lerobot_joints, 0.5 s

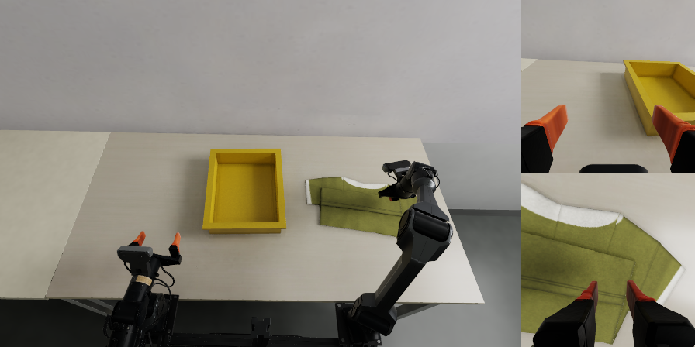R joints -33 120 -88 -2 52 -31, 419 -487 76, 22 -11 -97, 17 -97 15, 35. L joints -3 -1 1 -1 19 -5, 178 298 173, 97 -3 -23, -2 -100 7, 100. Camera -138 0 996, 56 1 -83, 5 -100 2
{"right_j1.pos": -33.1, "right_j2.pos": 120.2, "right_j3.pos": -88.4, "right_j4.pos": -2.2, "right_j5.pos": 52.2, "right_j6.pos": -30.7, "right_grip.pos": 35, "left_j1.pos": -2.8, "left_j2.pos": -0.8, "left_j3.pos": 1.1, "left_j4.pos": -0.6, "left_j5.pos": 19.0, "left_j6.pos": -4.7, "left_grip.pos": 100}

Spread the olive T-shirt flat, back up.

{"right_j1.pos": -29.5, "right_j2.pos": 123.7, "right_j3.pos": -93.9, "right_j4.pos": 3.5, "right_j5.pos": 62.1, "right_j6.pos": -45.9, "right_grip.pos": 36, "left_j1.pos": -2.8, "left_j2.pos": -0.8, "left_j3.pos": 1.1, "left_j4.pos": -0.6, "left_j5.pos": 19.0, "left_j6.pos": -4.7, "left_grip.pos": 100}
